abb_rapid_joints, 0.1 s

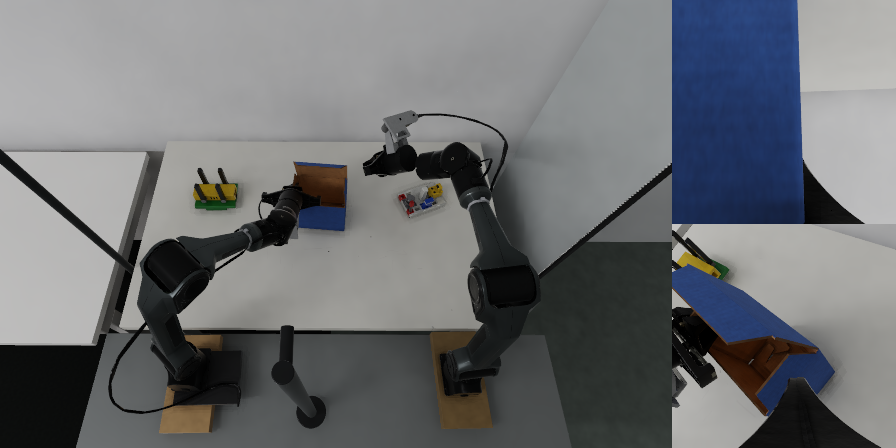R joints 5 100 -87 44 59 -43, 414 -91 248, 34 62 -71, 60 -72 -34, 0. L joints -43 104 -61 89 30 68, 428 92 134, 84 -4 -54, 5 100 0, 2. Camera -160 -27 1014, 48 1 -88, 3 -100 0
T_ROB_R: MoveAbsJ [5.2,99.8,-87.2,44.2,58.8,-42.6], vmax, fine, tool0;
T_ROB_R: g_MoveTo 0.0;
T_ROB_L: MoveAbsJ [-43.5,103.7,-61.5,88.8,29.7,68.1], vmax, fine, tool0;
T_ROB_L: g_MoveTo 2.5;

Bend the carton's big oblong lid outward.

T_ROB_R: MoveAbsJ [5.4,100.2,-87.4,45.2,60.6,-43.6], vmax, fine, tool0;
T_ROB_L: MoveAbsJ [-43.4,104.5,-60.6,91.5,30.3,64.8], vmax, fine, tool0;
T_ROB_L: g_MoveTo 0.0;
